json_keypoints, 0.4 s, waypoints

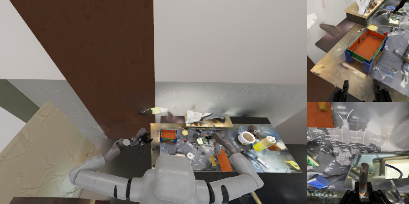R 475 -440 44, 36 3 -93, -8 100 0, 15. L 410 126 159, 48 -73 -50, -84 -55 0, 49. Camera -63 66 1197, 65 3 -76, 4 -100 -1
{"right": {"points": [431.3, -442.8, 155.9, 476.1, -457.2, 44.1, 473.3, -421.9, 44.1]}, "left": {"points": [353.1, 212.8, 218.8, 381.0, 106.7, 159.0, 439.3, 144.6, 159.2]}}

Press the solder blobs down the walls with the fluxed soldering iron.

{"right": {"points": [433.7, -442.7, 140.4, 478.8, -449.8, 29.0, 477.2, -429.9, 28.9]}, "left": {"points": [352.9, 212.8, 218.4, 380.7, 106.5, 158.8, 439.1, 144.6, 159.0]}}
